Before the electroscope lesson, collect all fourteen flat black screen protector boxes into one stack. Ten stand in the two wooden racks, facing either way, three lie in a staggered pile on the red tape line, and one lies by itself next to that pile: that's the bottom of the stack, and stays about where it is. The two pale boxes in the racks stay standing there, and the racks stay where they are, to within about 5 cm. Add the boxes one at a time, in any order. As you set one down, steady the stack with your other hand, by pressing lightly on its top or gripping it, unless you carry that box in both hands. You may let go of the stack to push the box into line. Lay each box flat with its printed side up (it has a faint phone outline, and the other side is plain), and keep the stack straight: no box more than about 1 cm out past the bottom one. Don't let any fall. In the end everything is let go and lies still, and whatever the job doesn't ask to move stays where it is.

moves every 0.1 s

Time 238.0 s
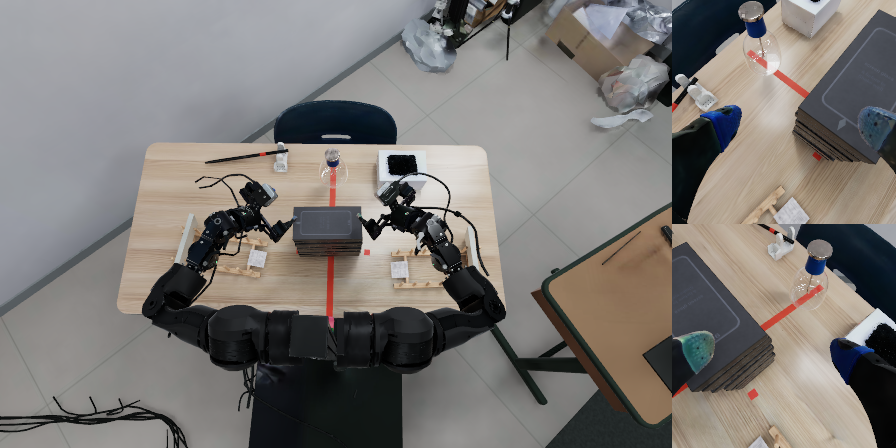C571 R521743350440556557568499573095e575710271 L465743349566556551561500421094e407710275

done
